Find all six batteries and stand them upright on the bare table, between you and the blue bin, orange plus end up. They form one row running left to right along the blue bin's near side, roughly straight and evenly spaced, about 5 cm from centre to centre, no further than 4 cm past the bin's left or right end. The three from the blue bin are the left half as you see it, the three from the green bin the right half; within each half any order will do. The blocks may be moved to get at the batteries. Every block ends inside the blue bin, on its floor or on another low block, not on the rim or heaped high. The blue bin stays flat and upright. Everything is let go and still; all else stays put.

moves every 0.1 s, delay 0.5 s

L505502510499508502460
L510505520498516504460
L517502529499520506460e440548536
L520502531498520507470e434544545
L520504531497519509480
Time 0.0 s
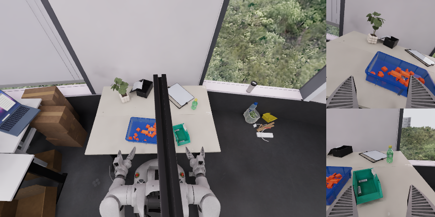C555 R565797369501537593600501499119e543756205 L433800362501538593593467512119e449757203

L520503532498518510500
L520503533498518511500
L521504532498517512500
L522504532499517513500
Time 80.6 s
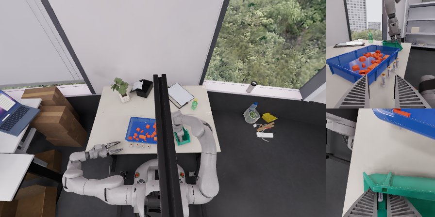C555 R543841395520596480472525593018e567711355 L414820378588526540542497409059e376741304

R501503507503499500500
R502504506
R502504505
R503504505502500500489
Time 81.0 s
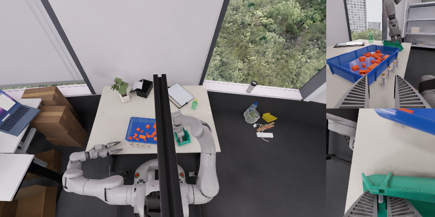C555 R544843394520596478474527593018e567712355 L414820378588526540542497409059e376741304

R503504504501500500489
R504503507
R503502504
R502503502
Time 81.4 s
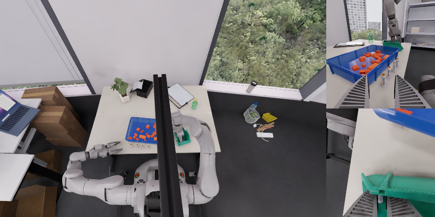C555 R543843395520596479473526593019e566711355 L414820378588526540542497409059e376741304

R502503502
R502482502
R502461502
R503448502
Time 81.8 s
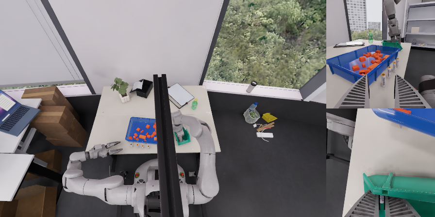C555 R543842395520596480473526593010e566711355 L414820378588526540542497409059e376741304

R502447502
R501468502
R501488502
R501498499
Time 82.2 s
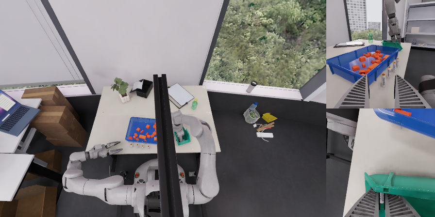C555 R544839395520596480472525593010e566708355 L414820378588526540542497409059e376741304

hold
hold
hold
hold
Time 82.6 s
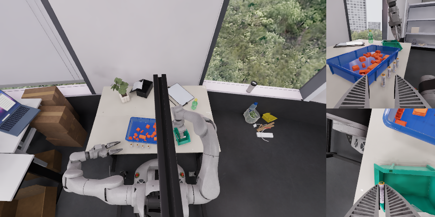C555 R544823396520596481472524593010e568697353 L414820378588526540542497409059e376741304

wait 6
R492494498501503507500
R485489495501505515500
R482489495501506518500
R479491494501506519500
R477494493502506519500
R476495493502506519500
R475496492501506519500
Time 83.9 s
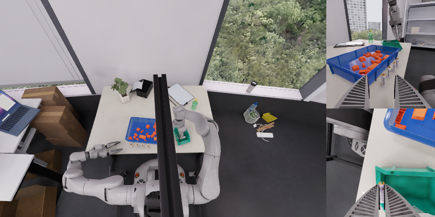C555 R543822395517597480474524593010e570696352 L414820378588526540542497409059e376741304

R475497492501506519500
R475499491502506518500
R475500490501506518500
R476502489501507519500
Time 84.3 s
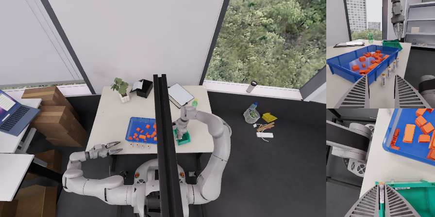C555 R533818392486597481477515596010e587694345 L414820378588526540542497409059e376741304

R477505488501507518500e529528478
R476505487500507518500
R475504488501507518500
R476506488501508518500
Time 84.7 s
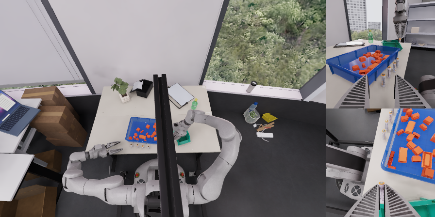C555 R522816389460591485482508598010e599698339 L414820378588526540542497409059e376741304

R477507487501508518500
R478511486501508517500
R478512486501509517500
R478514485501509517500e508537482
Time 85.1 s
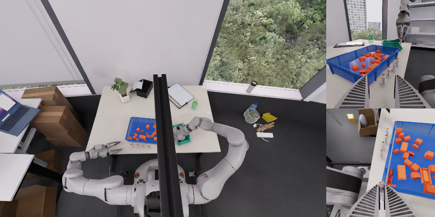C555 R511816385437577492490503599010e610708331 L414820378588526540542497409059e376741304

R478515485501510516500
R477516485501511516500
R477516484501510516500
R479517485501510515500
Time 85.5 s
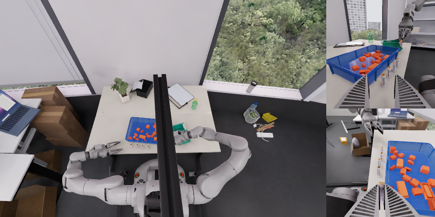C555 R501816382419559502502499600010e615719324 L414820378588526540542497409059e376741304

R479519484501511515500
R481519485501511515500
R483521485500511514500
R489516487499506509500
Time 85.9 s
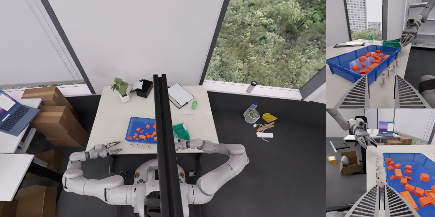C555 R492819379409539517517497598010e617733319 L414820378588526540542497409059e376741304

R495515491498501503500e492520493
R499512502e494513496
R501515503
R500512501
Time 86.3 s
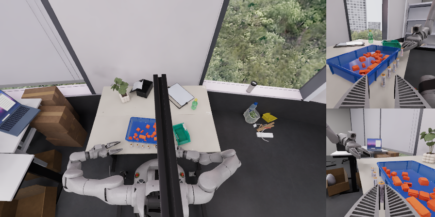C555 R485824378408518534534499594009e613749317 L414820378588526540542497409059e376741304

R499506501
R499506500
R499505500
R499505500
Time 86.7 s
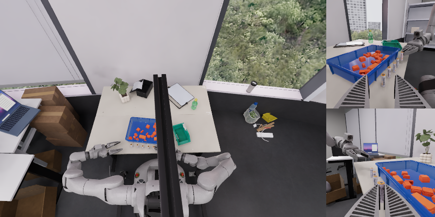C555 R484829377408514537537501593009e609758315 L414820378588526540542497409059e376741304

R499503500
R499503499
R499504499
R499503499500500501523
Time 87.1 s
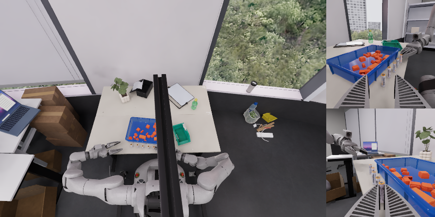C555 R484832378408514536537501593009e607760316 L414820378588526540542497409059e376741304

R499502498500500501523
R499501497500500500514
R499500498
hold
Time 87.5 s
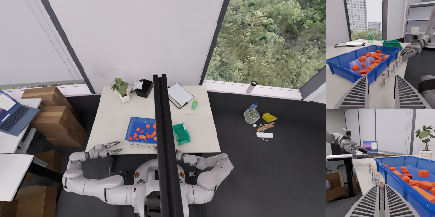C555 R484834379408515536537501593009e606762316 L414820378588526540542497409059e376741304

hold
hold
hold
hold
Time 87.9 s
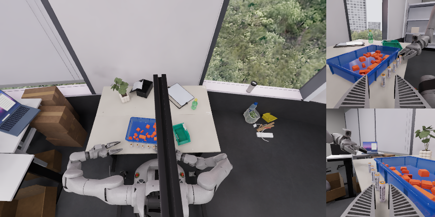C555 R483834379408514537537502593031e606763316 L414820378588526540542497409059e376741304

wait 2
R507499497
R514498494
R518487492
R519477491
R525471500492500499510
R529472507484501497510
R529471521484502495505e525456481
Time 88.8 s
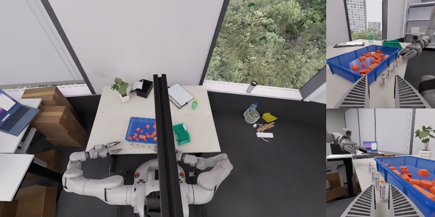C555 R485834378408514537537501593031e607761315 L414820378588526540542497409059e376741304

R528475526485502495500e518464482
R520483521490502497500
R519487520489502495500
R522491521484502493500
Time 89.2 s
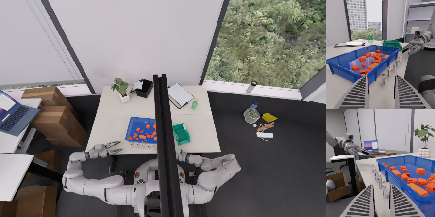C555 R494827375408519534537509593037e614752311 L414820378588526540542497409059e376741304

R525488527484502492500
R525490526484502491500
R524490526484503490500
R523489526484503490500
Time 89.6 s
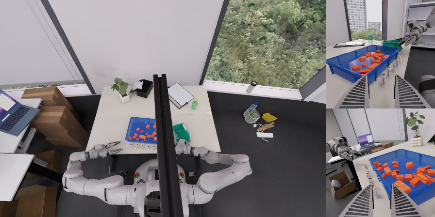C555 R503821383411532531540525588040e621738306 L414820378588526540542497409059e376741304

R522490523485503490500
R522491522485503489500
R521492520485503488500
R520493519486503488500
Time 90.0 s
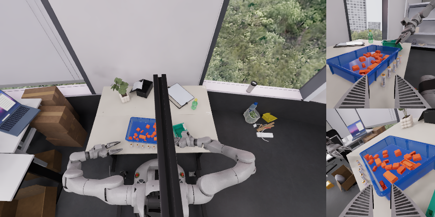C555 R513820392417550524548541578040e622730309 L414820378588526540542497409059e376741304

R519494516487504488500
R518495515487505487500
R517496514487505486500
R514497512489504487500
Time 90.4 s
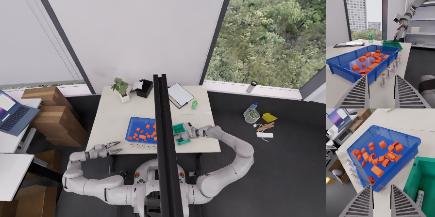C555 R524819401428567515559549564040e618721320 L414820378588526540542497409059e376741304

R507498508493502492500
R504499506494503493500
R504501504493504492500
R504501504494503492500
